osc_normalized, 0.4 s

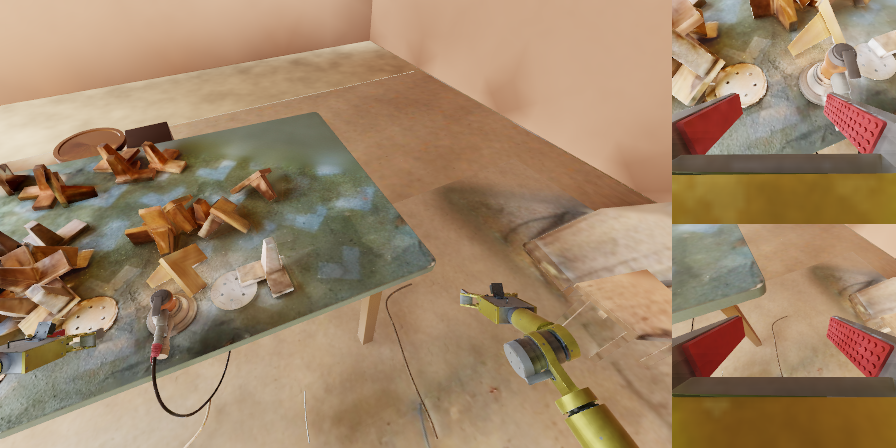R 553 -413 106, 72 0 -69, 0 -100 1, 83. L 408 621 160, 65 2 -76, 3 -100 0, 83. Base. Camera 60 0 915, 69 0 -73, 0 -100 0

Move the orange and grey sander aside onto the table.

[0.000, 0.000, 0.000, 0.000, 0.000, 0.000, -1.00, 0.000, 0.000, 0.000, 0.000, 0.000, 0.000, -1.00, 0.068, -0.097, -0.054]
